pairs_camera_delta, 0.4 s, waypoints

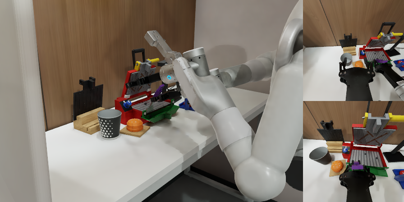R 15 -10 1142, -77 20 60, 55 -28 79, 16. L -47 -61 981, -67 14 73, 69 -23 68, 70. Camera 467, 0 -95 -32

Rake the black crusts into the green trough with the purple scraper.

R: position x=-7 y=-28 z=+23 rotation rx=-0.1 ry=+1.2 rz=+0.3 grip=-16 | L: position x=+0 y=+0 z=+0
